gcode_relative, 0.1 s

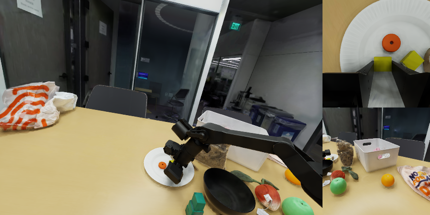R 420 399 19, 19 32 -93, 85 -53 0, 27. Camera 7 562 431, 93 -16 -32, -11 -98 19

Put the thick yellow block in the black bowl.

G91 G1 X-3.6 Y-5.5 Z13.4 A-0.2 B0.0 C0.0 S0.0
